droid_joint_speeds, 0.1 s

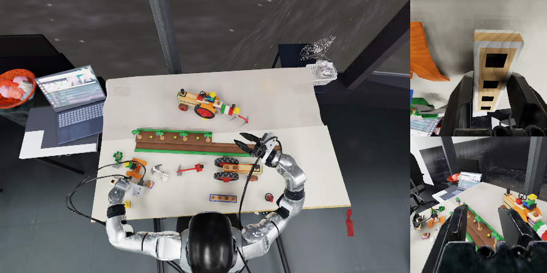R joints -55 -60 -13 -5 78 63 26, 345 -116 337, 61 79 -6, 78 -61 -14, 35. L joints -16 75 -9 23 40 -31 -70, 236 403 21, 12 29 -95, -93 36 -1, 31. Camera 77 4 1031, 37 1 -93, -3 -100 -2

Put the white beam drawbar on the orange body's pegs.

[0.00, 0.00, 0.00, 0.00, 0.00, 0.00, 0.00, 0.59, -0.03, 0.02, -0.01, 0.03, 0.01, 0.01, -0.03, 0.79]
